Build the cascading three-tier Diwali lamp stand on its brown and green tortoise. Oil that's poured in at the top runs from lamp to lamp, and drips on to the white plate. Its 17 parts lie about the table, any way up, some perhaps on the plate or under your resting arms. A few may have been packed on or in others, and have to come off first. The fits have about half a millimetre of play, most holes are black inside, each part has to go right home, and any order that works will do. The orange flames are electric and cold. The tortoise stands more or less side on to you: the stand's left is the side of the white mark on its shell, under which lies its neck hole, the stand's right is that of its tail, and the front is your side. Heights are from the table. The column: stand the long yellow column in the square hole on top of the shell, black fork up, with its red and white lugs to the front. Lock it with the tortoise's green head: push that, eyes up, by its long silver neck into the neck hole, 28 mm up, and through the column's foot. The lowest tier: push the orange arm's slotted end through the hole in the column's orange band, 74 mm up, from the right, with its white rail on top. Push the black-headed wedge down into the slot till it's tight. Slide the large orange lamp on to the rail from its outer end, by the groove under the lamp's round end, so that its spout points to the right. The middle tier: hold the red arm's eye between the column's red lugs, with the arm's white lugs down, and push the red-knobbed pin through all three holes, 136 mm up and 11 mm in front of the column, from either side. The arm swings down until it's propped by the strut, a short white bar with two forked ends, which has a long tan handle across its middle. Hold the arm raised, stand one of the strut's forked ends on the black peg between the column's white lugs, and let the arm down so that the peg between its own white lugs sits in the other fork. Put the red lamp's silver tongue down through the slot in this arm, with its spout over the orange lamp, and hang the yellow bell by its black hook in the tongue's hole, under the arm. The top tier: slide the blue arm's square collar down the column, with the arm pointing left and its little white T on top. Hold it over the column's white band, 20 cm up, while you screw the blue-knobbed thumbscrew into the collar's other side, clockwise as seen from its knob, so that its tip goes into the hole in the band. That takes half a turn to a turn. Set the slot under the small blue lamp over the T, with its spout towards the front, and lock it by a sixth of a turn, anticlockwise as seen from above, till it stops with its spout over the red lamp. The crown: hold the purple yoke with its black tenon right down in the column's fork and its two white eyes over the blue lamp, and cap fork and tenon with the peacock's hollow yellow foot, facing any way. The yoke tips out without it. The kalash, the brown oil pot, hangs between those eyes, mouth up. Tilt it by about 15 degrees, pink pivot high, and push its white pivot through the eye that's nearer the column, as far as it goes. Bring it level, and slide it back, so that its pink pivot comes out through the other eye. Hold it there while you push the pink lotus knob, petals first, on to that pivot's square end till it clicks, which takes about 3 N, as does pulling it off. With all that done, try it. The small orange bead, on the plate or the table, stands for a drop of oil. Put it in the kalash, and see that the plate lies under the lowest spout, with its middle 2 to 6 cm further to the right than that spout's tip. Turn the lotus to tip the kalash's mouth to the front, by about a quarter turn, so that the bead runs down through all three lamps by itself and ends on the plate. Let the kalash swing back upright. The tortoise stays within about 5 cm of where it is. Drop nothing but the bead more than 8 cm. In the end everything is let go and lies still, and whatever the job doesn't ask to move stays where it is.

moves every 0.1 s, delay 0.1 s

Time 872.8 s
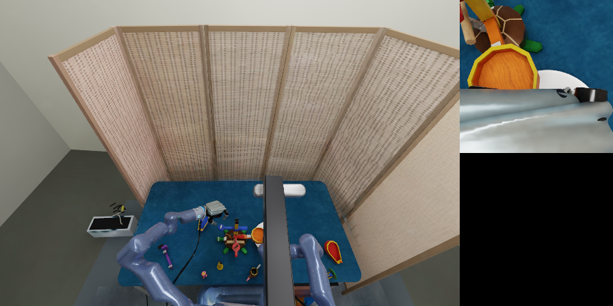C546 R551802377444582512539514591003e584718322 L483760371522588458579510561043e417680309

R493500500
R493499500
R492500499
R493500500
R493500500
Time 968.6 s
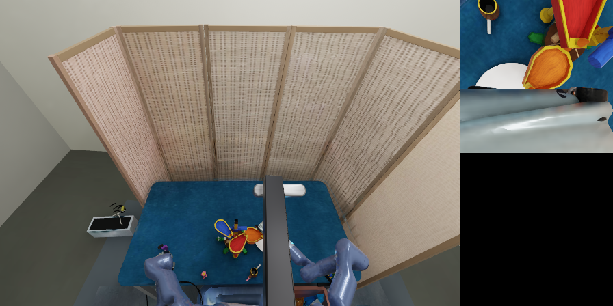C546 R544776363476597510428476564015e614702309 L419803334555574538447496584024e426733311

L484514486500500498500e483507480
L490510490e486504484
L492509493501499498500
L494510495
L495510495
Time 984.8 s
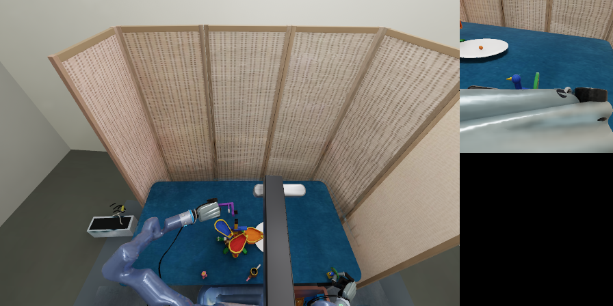C546 R642808319465526590593497537003e630741247 L474735378499577564600495507004e412676300

L501492502506502505500e501495498
L501497501503501502500e501498499
L502499500
hold
hold
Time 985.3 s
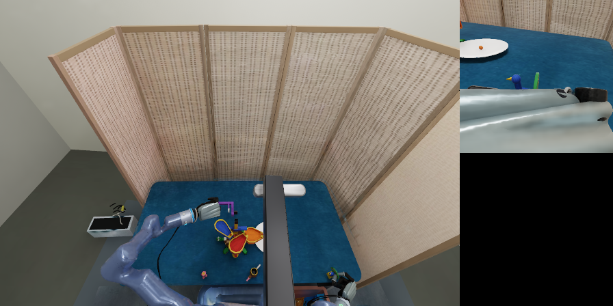C546 R642808319465526590593497537003e630741247 L473733379496571570600501505004e412674299

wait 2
L501511500
L500519500
L498523499
L498519500
L498514500
L498511500
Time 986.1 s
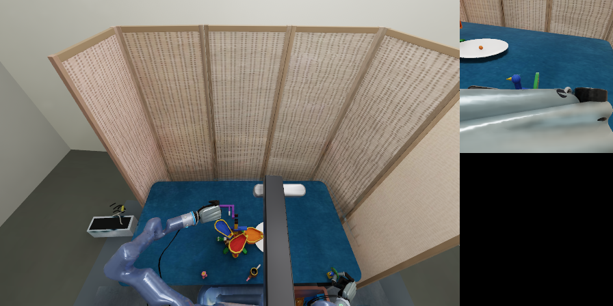C546 R642808319465526590593497537003e630741247 L474740379497571570600501504004e411679301

L499510500
L499509500
L499509501
L498508501
L499508500
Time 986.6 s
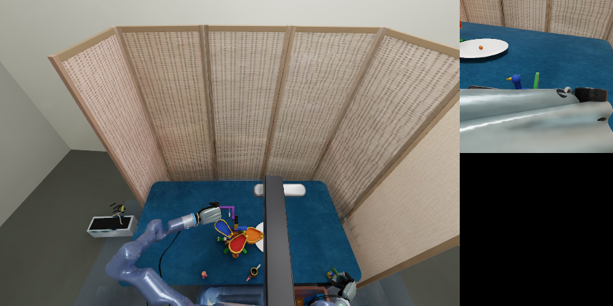C546 R642808319465526590593497537003e630741247 L474744379497571570600501504004e411682302

L498507500
L498505500
L498502500
hold
hold
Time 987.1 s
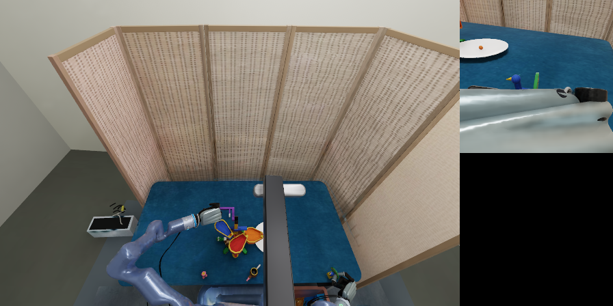C546 R642808319465526590593497537003e630741247 L474746379497571570600501504004e410683303

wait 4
L500500500499500501500
L500500500500501502500
L501500500
L501501500
L501502500
L501504500
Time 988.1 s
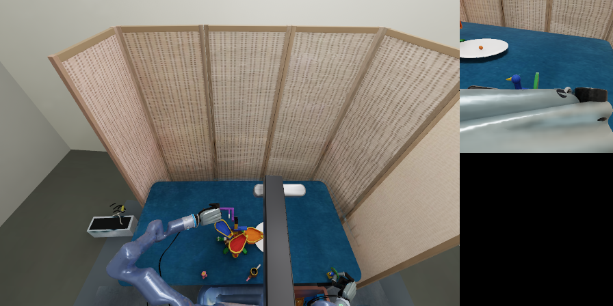C546 R642808319465526590593497537003e630741247 L474746379496571570600502504004e411683303

L501505500
L500505501
L499504501
L499504500
L499506500
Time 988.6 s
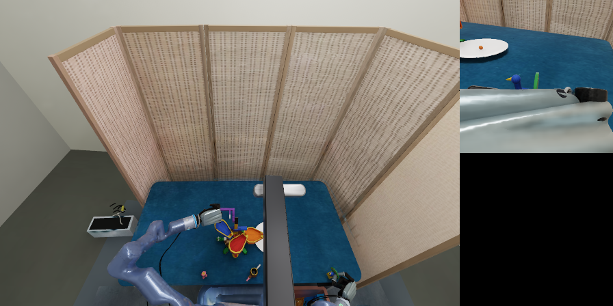C546 R642808319465526590593497537003e630741247 L475748379496571570600502503004e411685304

L500508500
L500507500
L499507500
L499507500
L500507500
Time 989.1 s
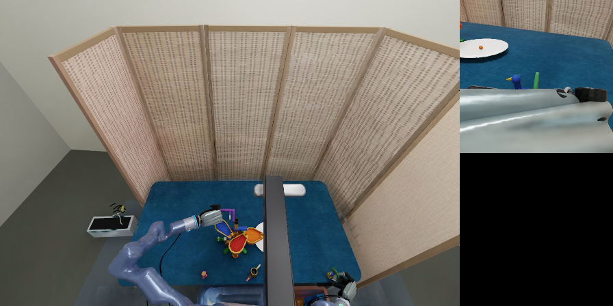C546 R642808319465526590593497537003e630741247 L475750379496571570600502503004e410686304

L500507500
L500508500
L500508500
L499507500
L499507500
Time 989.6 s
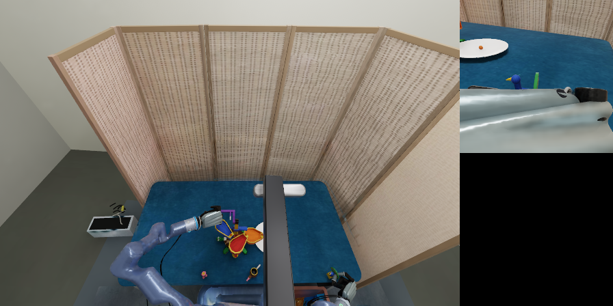C546 R642808319465526590593497537003e630741247 L475753379496571570600502503004e410689305

L499506500
L500504500
L499503500
L499502500
hold
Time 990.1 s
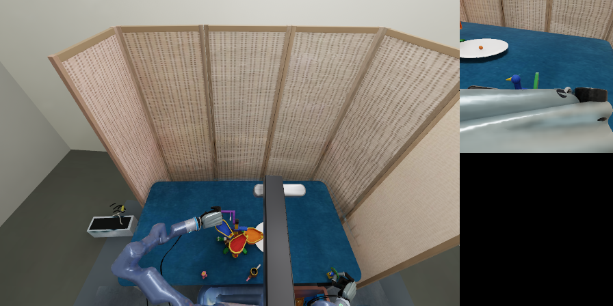C546 R642808319465526590593497537003e630741247 L476755379496571570600502503004e410690305

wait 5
L501499500500501501500
L502497501
L503497500
L503498498
L502499498
L502498499
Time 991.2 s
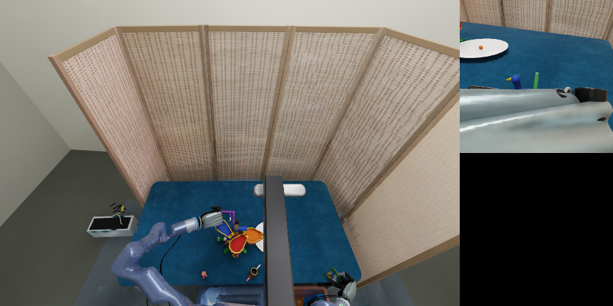C546 R642808319465526590593497537003e630741247 L475755379495571570600504503004e411689306

L502498499
L502498499
L502498499
L502499499
L502499499
hold
L500500500
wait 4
R489493508500497500500
R478487516500494500500
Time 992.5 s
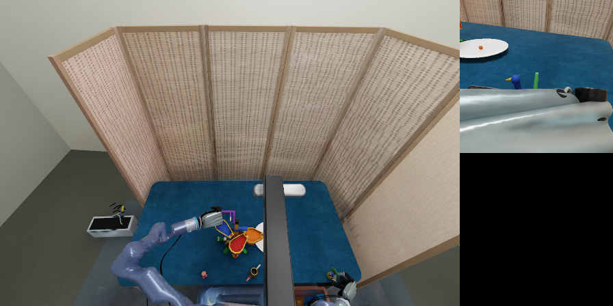C546 R641808319464526590593497538003e630741248 L476754379496571570600503503004e411689306

R473482521501492500500
R484488513500495500500
R483489513500495500500
R478487517500493500500
R472483521501492500500
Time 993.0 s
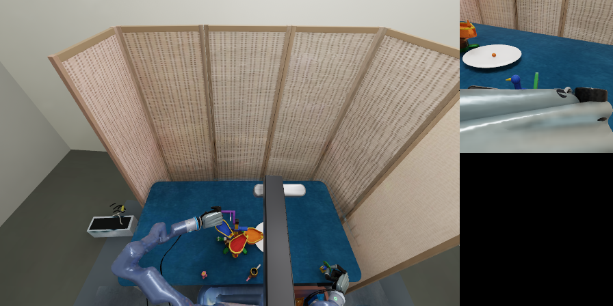C546 R631802327455527585588497547003e631740251 L476754379496571570600503503004e411689306

R483489513501495500500
R483489513501495500500
R477487517501493500500
R472483521501492500500
R483489514501495500500
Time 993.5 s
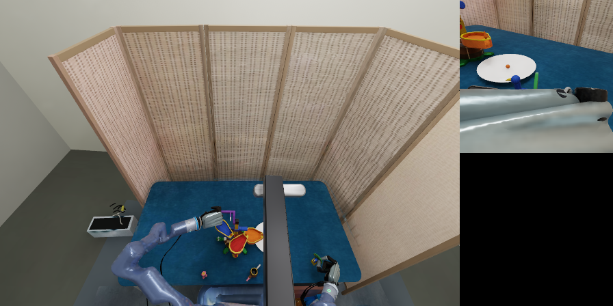C546 R619796335446526580582497557003e632739257 L476754379496571570600503503004e411689306

R483489513501496501500
R477487516500494500500
R471483521501492500500
R482489513501495500500
R482490512501496501500
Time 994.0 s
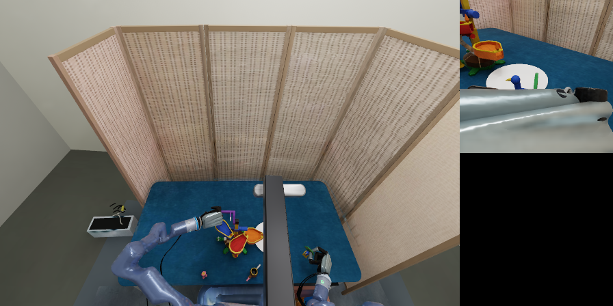C546 R608790342438526574576496565003e632739264 L476754379496571570600503503004e411689306

R477488516500494500500
R470484520501492501500
R482489513501495501500
R481490513500495501500
R475489516500494500500
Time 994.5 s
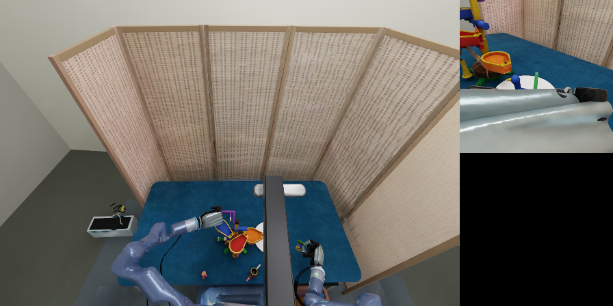C546 R598784349431525568570496572003e631739270 L476754379496571570600503503004e411689306

R469485520501493501500
R481491513500495500500
R482490513500495500500
R476489516500494500500
R469485519501492501500
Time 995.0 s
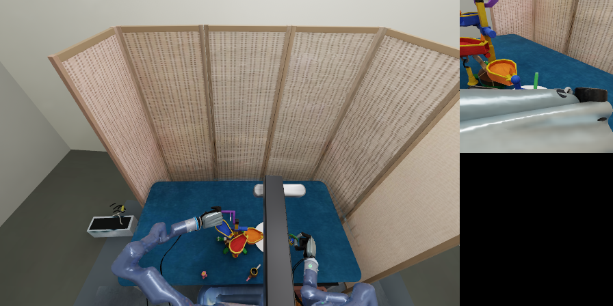C546 R587779357425526561562496578003e629738279 L476754379496571570600503503004e411689306

R479491512500495501500
R480490512500495501500
R475487514500494500500
R468483517501492500500
R479489511501495501500
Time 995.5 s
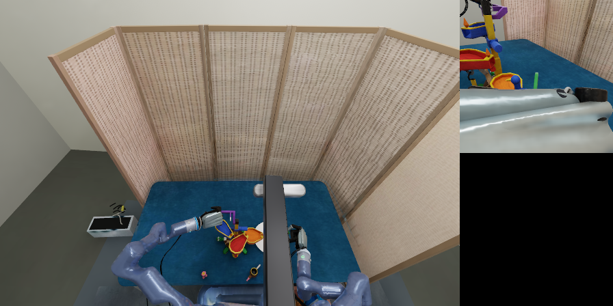C546 R575773364419525553554496584003e626736288 L476754379496571570600503503004e411689306

R480489510500495501500
R476486512500494500500
R469480515501493500500
R480488509500495500500
R473482509500493501500
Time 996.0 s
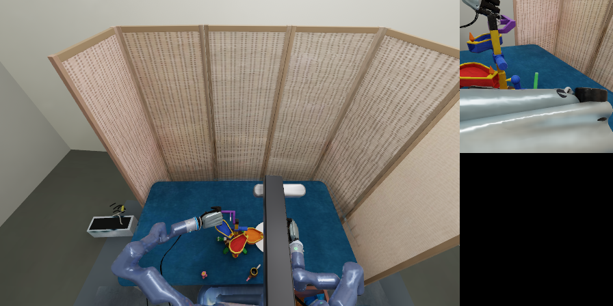C546 R563766370414525545546495589003e622732297 L476754379496571570600503503004e411689306

R463474512500491500500
R451464512501488501500
R452465508500487501500
R453465503500487501500
R453465500501487501500
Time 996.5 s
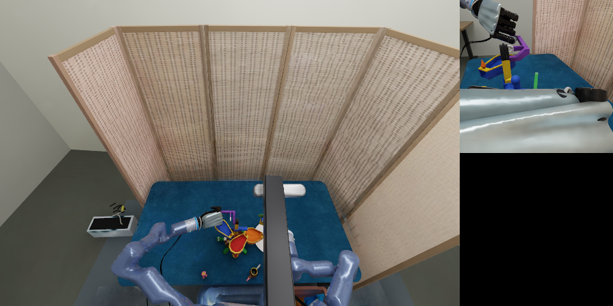C546 R546754374408524532532496595003e616725306 L476754379496571570600503503004e411689306

R452466495501485500500
R452467492501485500500
R459475492500487501500
R469484495500490501500
R477490497500493500500
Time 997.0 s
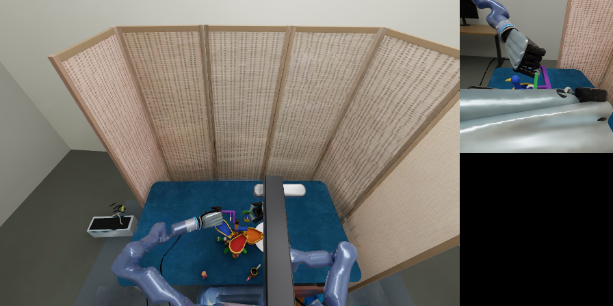C546 R522737372403524508507495600003e609713313 L476754379496571570600503503004e411689306

R481491497501494500500
R484492497500494500500
R488494498500496500500
R490497499500497500500
R491501499500497500500
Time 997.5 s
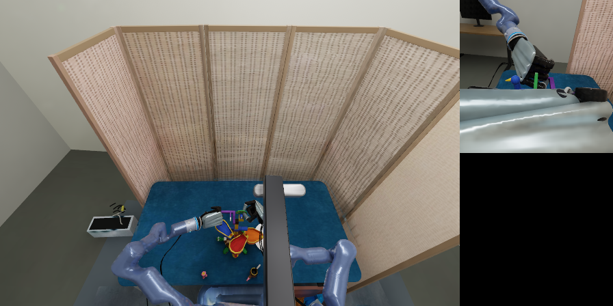C546 R515734371403524500499495600003e607710314 L476754379496571570600503503004e411689306

R491502499500497500500
R491502498501497500500
R491502499501497500500
R492502499
R495501499
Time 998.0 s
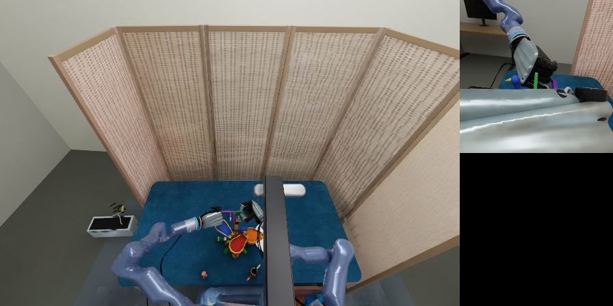C546 R511735371403524496495494600003e606711315 L476755379496571570600503503004e411689306

R498500499
hold
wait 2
R500501500501500501500
R500501500502501501500
R500502499
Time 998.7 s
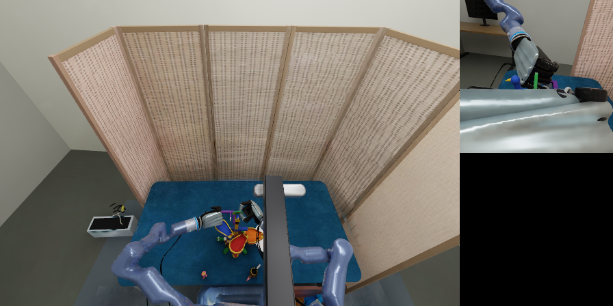C546 R510735371403523496494493600003e605712315 L476755379496571570600503503004e411689306

R500501500501501500500
R500501500502501501500
R500502499502502501500
R501502500
R501502500502502501500
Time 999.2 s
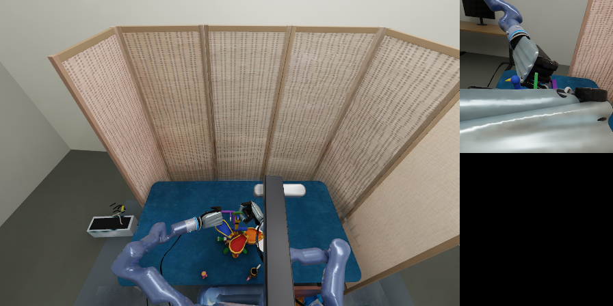C546 R511736370403523498496491600003e604714316 L476755379496571570600503503004e411689306

R500501500503501501500
R500502499
R501501500502502501500
R501503500
R500505500
